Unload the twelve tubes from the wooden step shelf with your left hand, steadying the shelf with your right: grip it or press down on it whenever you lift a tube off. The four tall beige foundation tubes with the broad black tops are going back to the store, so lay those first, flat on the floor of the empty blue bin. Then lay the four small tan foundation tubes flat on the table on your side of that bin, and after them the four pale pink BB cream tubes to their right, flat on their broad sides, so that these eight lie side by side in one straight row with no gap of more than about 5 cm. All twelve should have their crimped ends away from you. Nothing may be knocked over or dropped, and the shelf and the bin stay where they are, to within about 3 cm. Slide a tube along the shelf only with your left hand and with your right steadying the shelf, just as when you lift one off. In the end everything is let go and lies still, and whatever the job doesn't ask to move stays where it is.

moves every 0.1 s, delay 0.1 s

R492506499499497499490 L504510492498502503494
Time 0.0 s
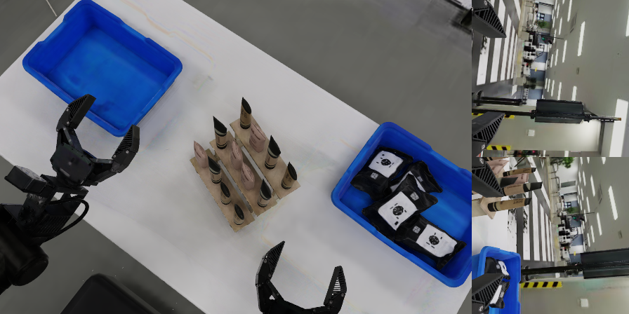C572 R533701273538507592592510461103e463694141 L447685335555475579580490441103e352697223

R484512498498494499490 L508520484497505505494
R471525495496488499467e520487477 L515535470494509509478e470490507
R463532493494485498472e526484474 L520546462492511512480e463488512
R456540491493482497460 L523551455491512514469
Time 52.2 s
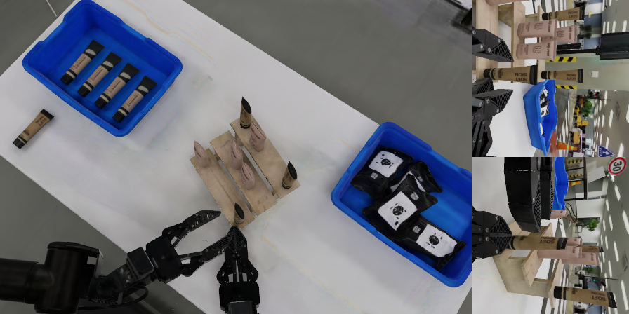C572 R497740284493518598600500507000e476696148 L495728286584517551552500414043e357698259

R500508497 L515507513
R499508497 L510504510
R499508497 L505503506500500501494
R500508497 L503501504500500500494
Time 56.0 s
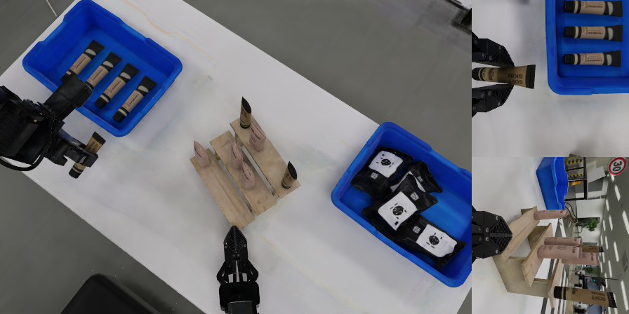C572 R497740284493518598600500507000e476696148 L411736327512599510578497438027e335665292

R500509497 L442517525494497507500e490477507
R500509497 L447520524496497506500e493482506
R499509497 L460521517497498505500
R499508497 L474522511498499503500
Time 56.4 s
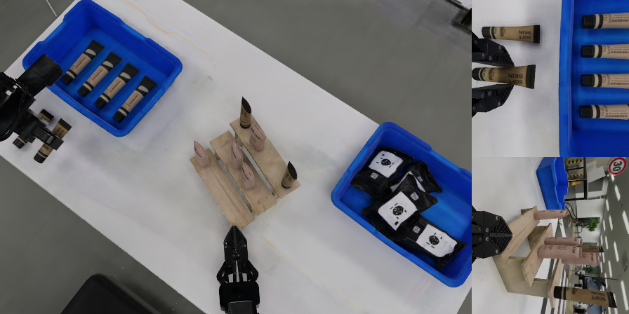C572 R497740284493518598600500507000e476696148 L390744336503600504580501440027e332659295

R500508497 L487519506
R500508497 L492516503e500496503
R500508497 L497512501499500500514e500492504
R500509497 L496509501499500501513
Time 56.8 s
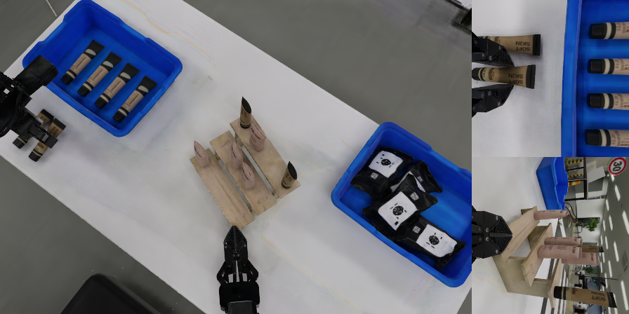C572 R497740284493518598600500507000e476696148 L387751339502600504580500441029e333659295

R500509497 L499506500499500500510
R499509497 L499503500
R500509497
R500508497
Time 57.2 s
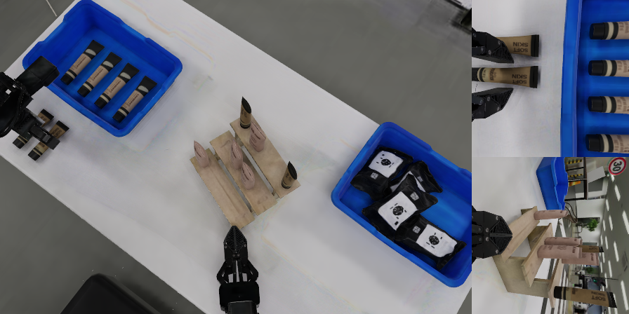C572 R497740284493518598600500507000e476696148 L387752339503600503580500441039e333658296

R500508497
R499508497
R500508497
R500508497
R500509497
R499509497 L502487500
R499509497 L504474500
R500509497 L515460504504501497500
R500509497 L527453504506503494500e490475504
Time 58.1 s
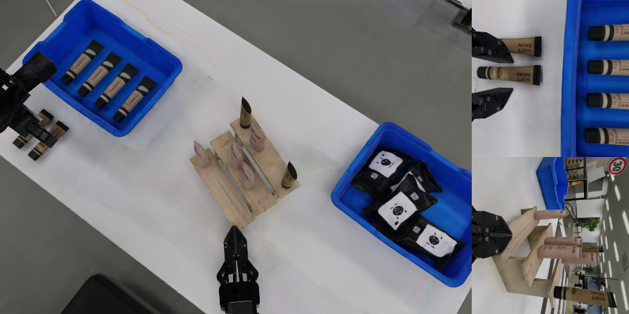C572 R497740284493518598600500507000e476696148 L389743338504600504581499441039e332655296

R500509497 L543454504508505490500e494481504
R500508497 L552460505510506489500
R500508497 L561468503511506487500
R499508497 L564471504512507485500
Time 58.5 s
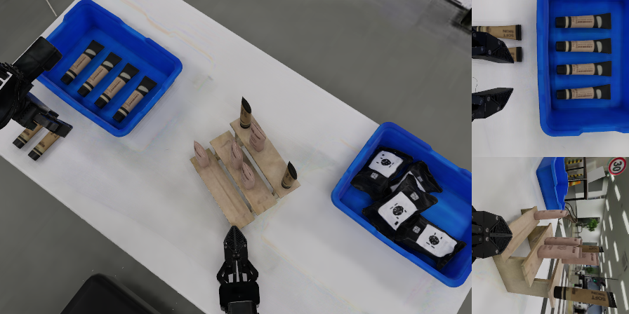C572 R497740284493518598600500507000e476696148 L409727340519597516576495435039e331652297

R499508497 L565476502513507484500
R500508497 L564478502513507484500
R500508497 L565480499512508483500
R500509497 L564480501513508482500
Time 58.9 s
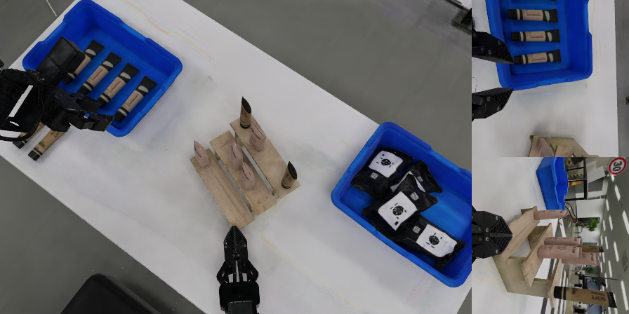C572 R497740284493518598600500507000e476696148 L435718342543585530567491426039e335659296

R500509497 L563481500514508481500
R500509497 L562482498514509481500
R500509497 L561483495514509481500
R499508497 L560485493514509481500
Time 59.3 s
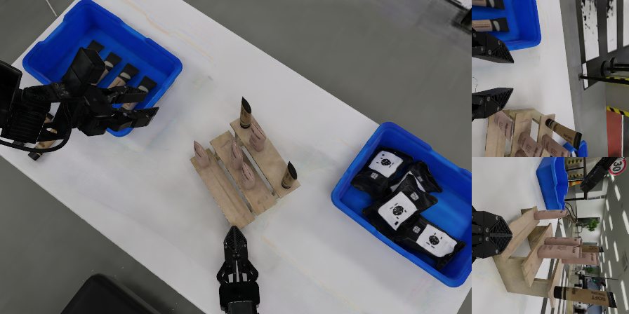C572 R497740284493518598600500507000e476696148 L461710344568562539555492417039e340669293

R500508497 L559488489514509481500
R500508497 L558490488514509481500
R500508497 L551495485513508483500
R499508497 L545498484511507485500
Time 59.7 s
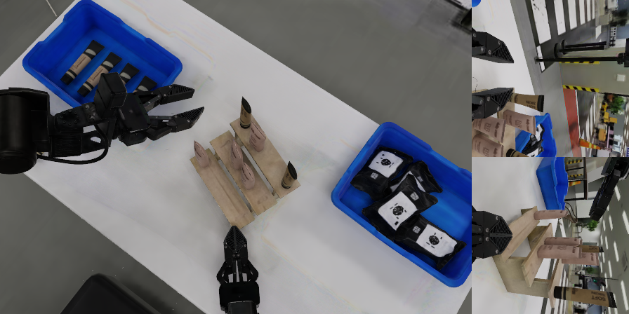C572 R497740284493518598600500507000e476696148 L485703340586531540543497410039e348679288

R500509497 L532502485507505489500
R500509497 L522503488505503493500
R500509497 L510501495503501496500
R499509497 L503501498
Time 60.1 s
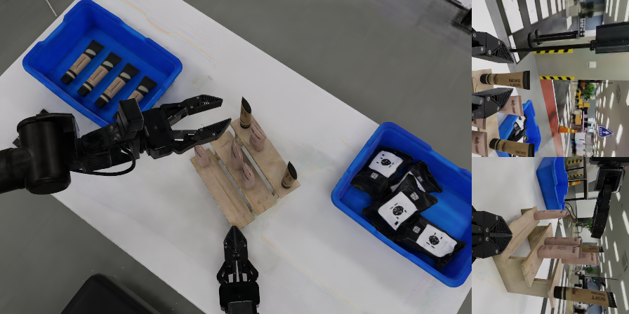C572 R497740284493518598600500507000e476696148 L495704335591517537537500407039e354685285

R499508497
R500508497
R500509497
R499509497
R500508497
R500508497
R500508497 L508504503500504500500
R500509497 L517509506500508500500
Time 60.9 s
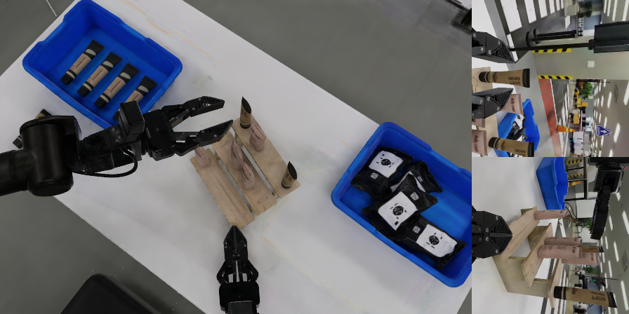C572 R497740284493518598600500507000e476696148 L495704335592517535535500406039e356686285

R500509497 L522510510500506500500
R500509497 L523510510500503501500
R500508497 L519508506
R499508497 L514505504
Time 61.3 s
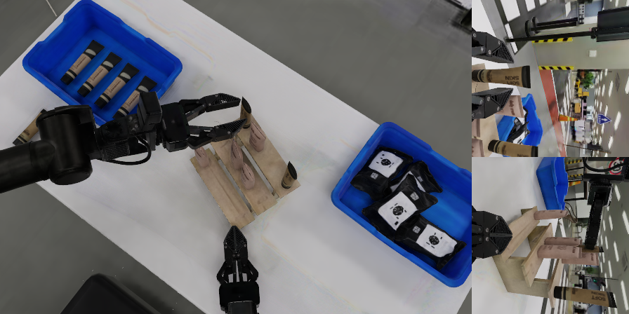C572 R497740284493518598600500507000e476696148 L504708338594518529529500404039e364686287

R500508497 L508503502500500500494
R500509497 L504501501500501499494
R499509497 L502500500500501500488
R500508497 L501500500500500500488
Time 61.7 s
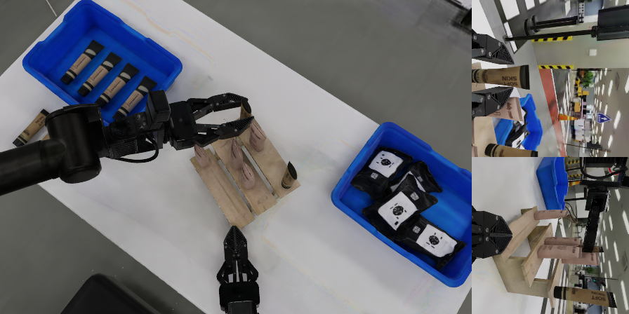C572 R497740284493518598600500507000e476696148 L505710339594517528529500404032e367687287

R500508497 L502498499500500500488
R500509497 L502497499500500500488
R499509497 L502489498500500500494
R499508497 L501481499500500499494
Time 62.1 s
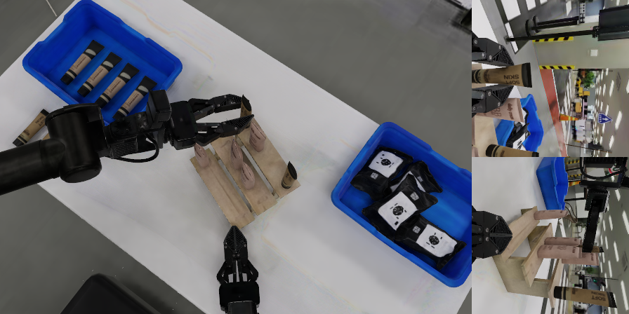C572 R497740284493518598600500507000e476696148 L506709338594518529529499404028e366686287

R500508497 L500484500501500499494
R500508497 L500493502501500500504
R500509497
R500509497
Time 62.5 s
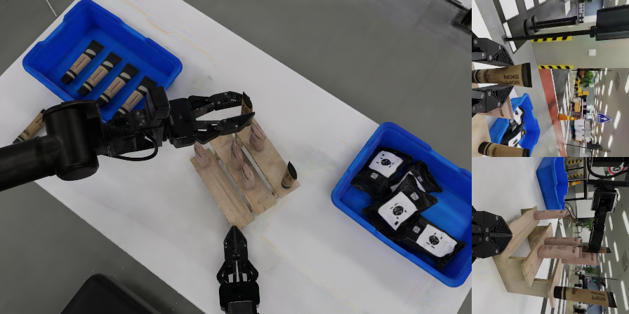C572 R497740284493518598600500507000e476696148 L506705338594517528529500404028e365685288

R500509497
R499508497
R499508497
R500508497
R500509497 L488496500498499502500
R500509497 L476493501497498504500
R500509497 L457489502495496508500
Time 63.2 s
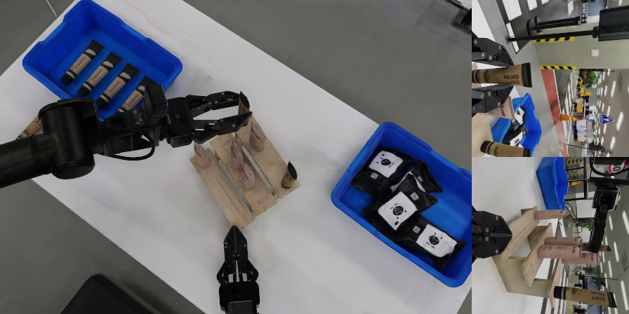C572 R497740284493518598600500507000e476696148 L501704339593521529530499405028e360682290

R499509497 L444490499492494511500
R500508497 L436492498490493514500
R500508497 L435498496488493517500
R500509497 L436505496488492519500e469474502
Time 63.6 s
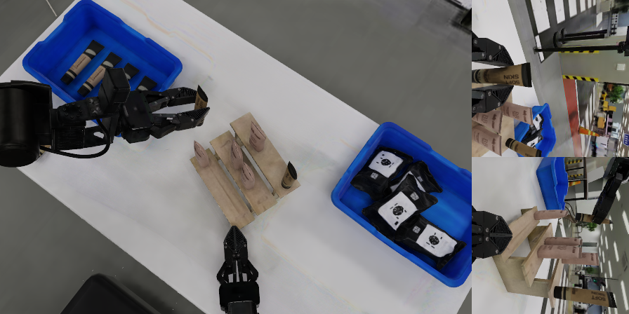C572 R497740284493518598600500507000e476696148 L476703339583545533541491409028e344673292

R500509497 L438510497488491519500e478479501
R500508497 L441518495486490520500
R499508497 L441522497486490520500
R499509497 L444525496486490520500
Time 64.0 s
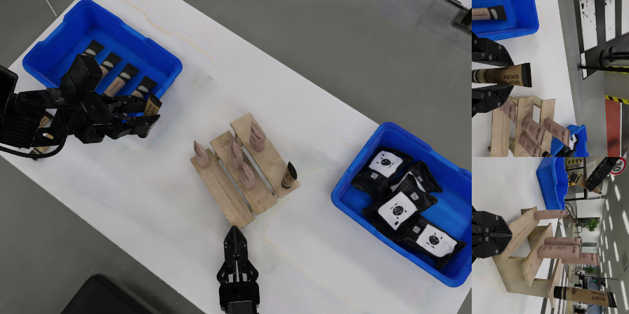C572 R497740284493518598600500507000e476696148 L451711336561573530556488418028e337664294

R500509497 L442529498486489521500
R500509497 L444532496486490520500
R500509497 L442534496487491519500
R500508497 L442537494487491518500
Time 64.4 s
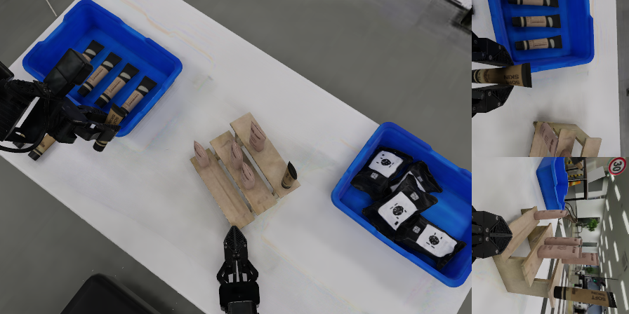C572 R497740284493518598600500507000e476696148 L428723334533592521570491429028e335659296

R499508497 L441539494487491518500
R500508497 L446542494488492516500
R500508497 L450543495490493514500
R500508497 L464539496493495510500
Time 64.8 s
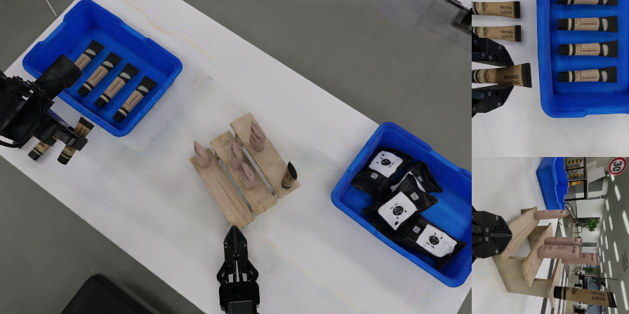C572 R497740284493518598600500507000e476696148 L406739333509599508578498438028e335658297

R500509497 L476534497495497507500
R500509497 L488527497496498504500
R499509497 L493521499498498502500
R499509497 L498514501499499500514
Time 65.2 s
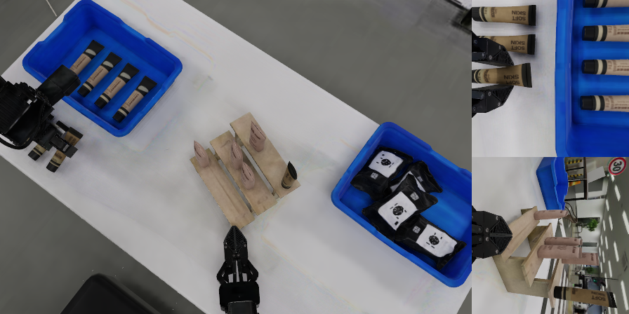C572 R497740284493518598600500507000e476696148 L400750332503600504580500440028e337661296

R500509497 L499512500499500500513
R500508497 L500507499499500501511
R500508497 L500503499
R500508497 Le498496502
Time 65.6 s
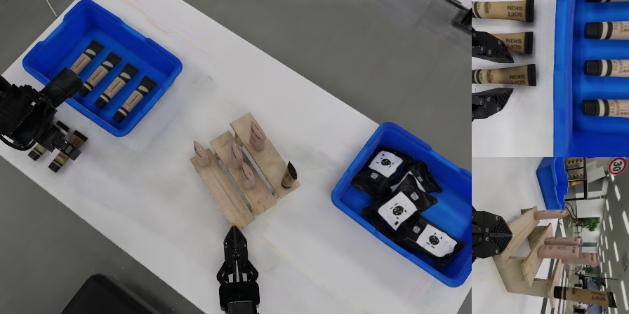C572 R497740284493518598600500507000e476696148 L399753333502600503580500441040e338663296

R500508497 Le498495501
R499508497
R499509497
R500509497
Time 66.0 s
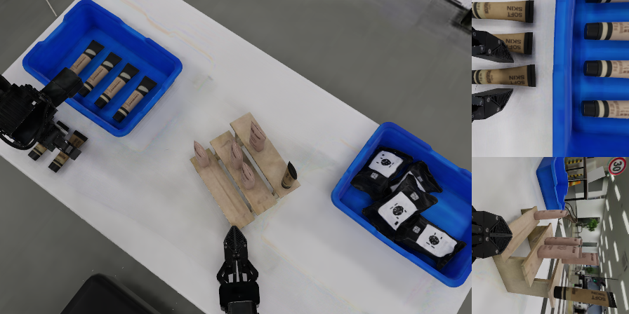C572 R497740284493518598600500507000e476696148 L399753333502600503581500441041e338662297

R500509497
R500509497
R500508497
R499508497
R500508497
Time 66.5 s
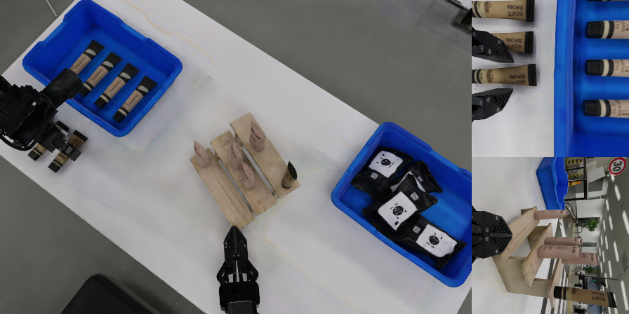C572 R497740284493518598600500507000e476696148 L399753332502600503580500441041e337661297

R500509497 L506487499502500498500
R500509497 L512475497503501497500
R500509497 L530467492506503494500
R499508497 L547464487509503490500
R499508497 L558466481511505487500
